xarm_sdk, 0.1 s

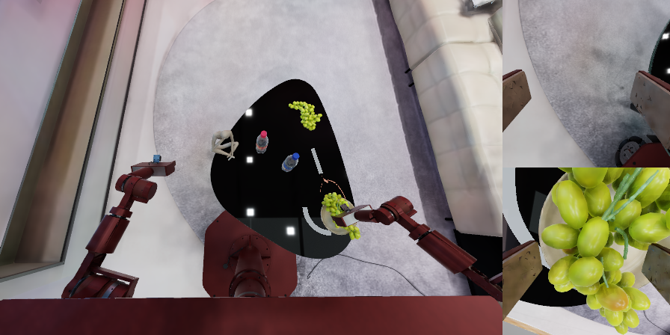R 247 -454 115, -1 0 -100, 37 -93 0, 74. L 495 408 195, 48 1 -88, 0 -100 -1, 74. Base. Head 0 76. Camera 271 -1 995, 24 -1 -97, 0 -100 1
right.set_servo_cartesian([246.8, -454.1, 114.9, -179.9, 0.8, 21.7])
right.set_gripper_position(850)
left.set_servo_cartesian([494.5, 407.9, 194.7, -179.6, -28.8, 0.1])
left.set_gripper_position(850)
base.move(0.0, 0.0, 0.0)
head.move(0.0, 75.9)

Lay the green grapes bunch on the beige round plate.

right.set_servo_cartesian([252.9, -453.8, 152.5, -180.5, 1.0, 23.4])
left.set_servo_cartesian([494.7, 407.6, 194.7, -179.6, -28.8, 0.1])
